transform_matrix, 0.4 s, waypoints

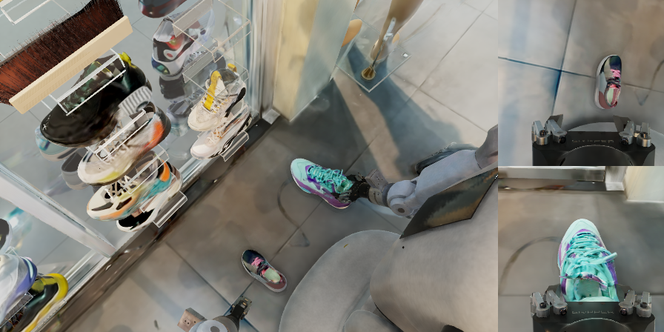R 281 -314 111, 61 -4 -79, -1 -100 5, 78. L 243 233 268, 1 -34 -94, 20 -92 33, 75. Camera 190 265 1355, 28 -31 -91, -75 -67 0
right matrix: 0.792 -0.008 0.610 0.281 0.024 -0.999 -0.044 -0.314 0.610 0.049 -0.791 0.111; gripper: 0.078
left matrix: 0.979 0.201 0.013 0.243 0.194 -0.921 -0.339 0.233 -0.056 0.335 -0.941 0.268; gripper: 0.075

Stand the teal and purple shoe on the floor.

right matrix: 0.794 0.005 0.608 0.272 0.034 -0.999 -0.037 -0.313 0.607 0.050 -0.793 0.099; gripper: 0.038
left matrix: 0.980 0.201 0.013 0.242 0.193 -0.921 -0.338 0.234 -0.055 0.333 -0.941 0.268; gripper: 0.076
